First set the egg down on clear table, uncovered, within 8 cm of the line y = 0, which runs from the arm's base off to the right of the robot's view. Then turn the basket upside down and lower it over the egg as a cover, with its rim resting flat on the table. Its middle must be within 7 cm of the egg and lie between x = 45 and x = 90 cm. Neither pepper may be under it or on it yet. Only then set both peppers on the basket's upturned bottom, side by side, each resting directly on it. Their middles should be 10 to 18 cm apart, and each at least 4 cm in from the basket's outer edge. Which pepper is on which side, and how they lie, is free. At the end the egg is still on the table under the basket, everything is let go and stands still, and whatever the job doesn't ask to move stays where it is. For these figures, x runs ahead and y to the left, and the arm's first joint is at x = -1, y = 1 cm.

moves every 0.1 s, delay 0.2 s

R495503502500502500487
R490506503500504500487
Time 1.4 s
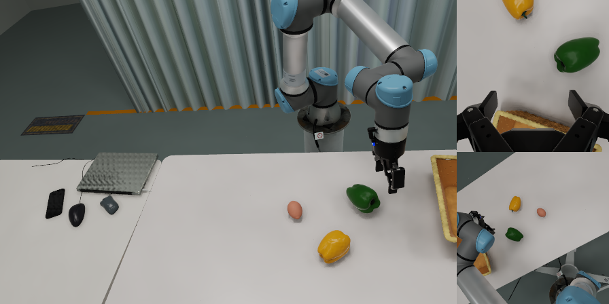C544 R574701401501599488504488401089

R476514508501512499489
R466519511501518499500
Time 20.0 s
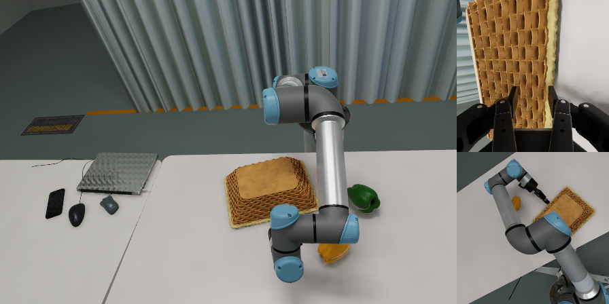C544 R492748419491548587496412547042

hold
R500498499
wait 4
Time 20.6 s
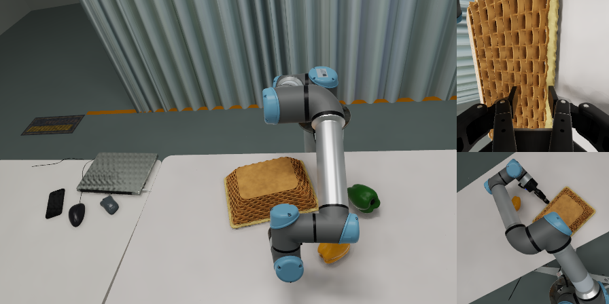C544 R492747419491548587496412548042

hold
R501494498
R501487496
R506472491497499499540
R510461486495498498540
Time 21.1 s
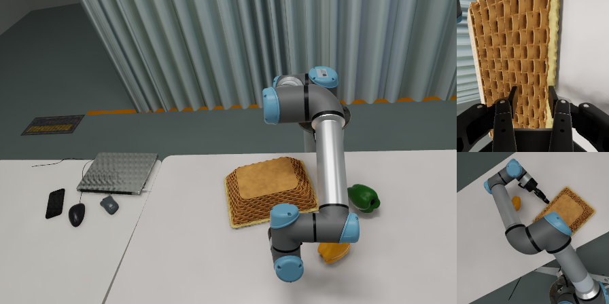C544 R492746418491548587496412548042

R526463476483492494540
R538473468474488490531
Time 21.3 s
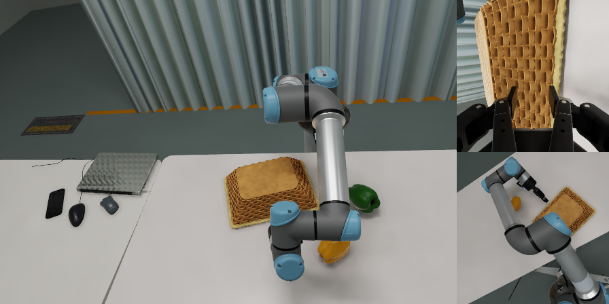C544 R493741417491550586495413549051

R552489462463483486518
R556495458459482485505
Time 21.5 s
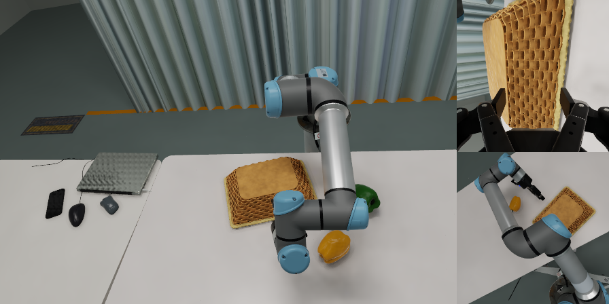C544 R498735412489559580489419558077

R560503456456480484500
R560504455455481484500
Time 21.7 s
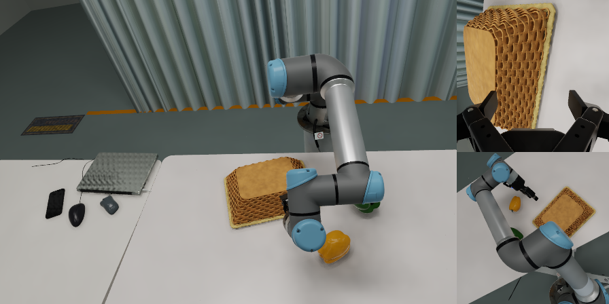C544 R507733405488577562476437573089

R554507460463483486500
R549507465469486489500
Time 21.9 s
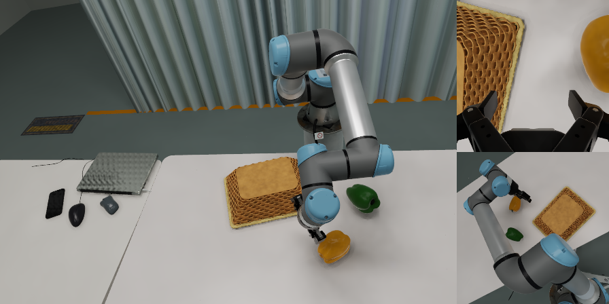C544 R518733396490592537461462584089

R534506475483492494500
R524505484490496496500
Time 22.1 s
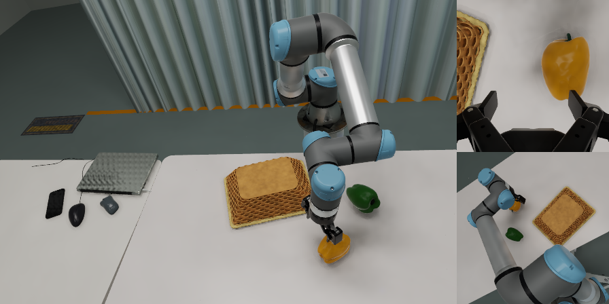C544 R528734389496599513450487585089

R510503493
R505504498
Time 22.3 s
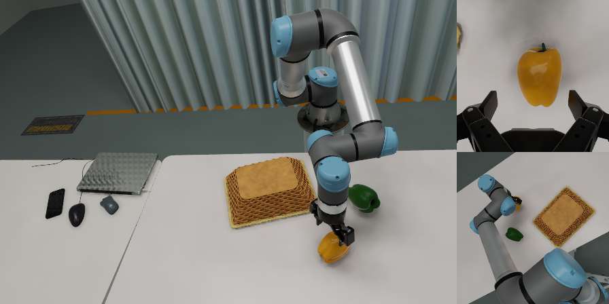C544 R534735385499600502445498584089

R501504501
R501504501
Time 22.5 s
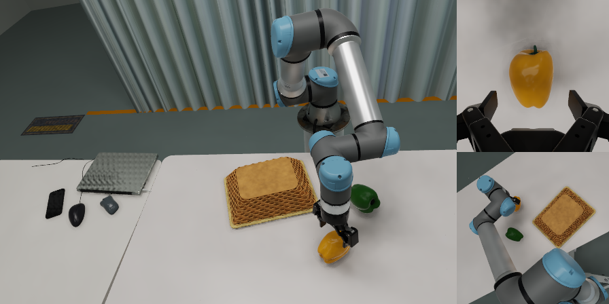C544 R535735383500600500445500583089

R500503501
hold
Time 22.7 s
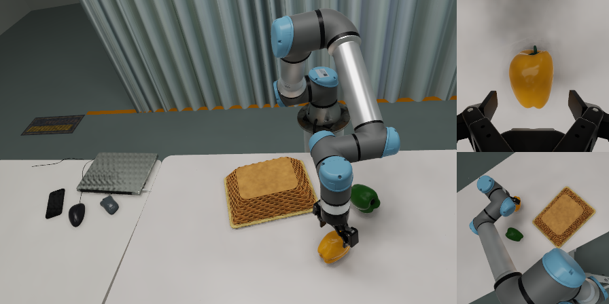C544 R535735383500600500445500583089

hold
hold
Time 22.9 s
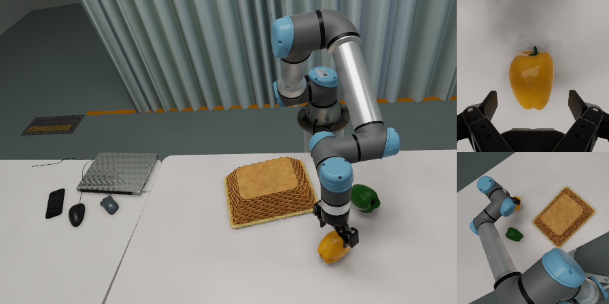C544 R536736383500600500445500583089

R500505500
R500511500
R500524500
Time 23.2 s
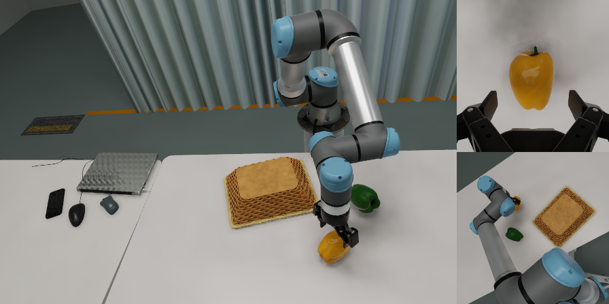C544 R536736383500600500445500583089

R500534500
R500537501
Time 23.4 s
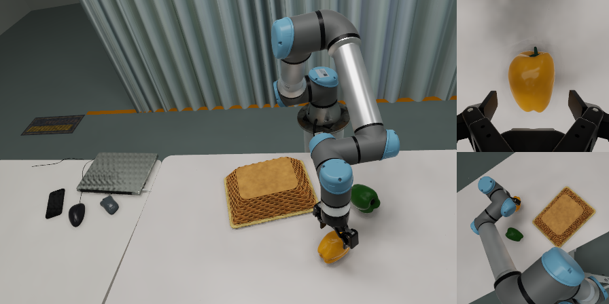C544 R536738383500600500445500583089

R500533501
R500523500
